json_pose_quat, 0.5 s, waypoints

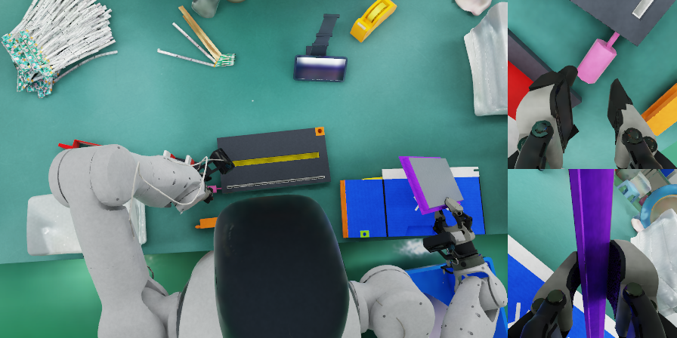R 203 -487 197, 97 23 -8, 22 -71 67, 21. L 292 150 66, 10 -13 -99, -82 -57 0, 23. Camera 147 17 1279, 16 -1 -99, -6 -100 0
{"right": {"position": [0.203, -0.487, 0.197], "rotation": [0.171, 0.650, 0.341, 0.657], "gripper": 0.021}, "left": {"position": [0.292, 0.150, 0.066], "rotation": [0.037, 0.884, -0.460, 0.075], "gripper": 0.023}}

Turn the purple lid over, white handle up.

{"right": {"position": [0.243, -0.488, 0.242], "rotation": [0.055, 0.676, 0.270, 0.683], "gripper": 0.000}, "left": {"position": [0.285, 0.146, 0.064], "rotation": [0.051, 0.940, -0.321, 0.108], "gripper": 0.012}}
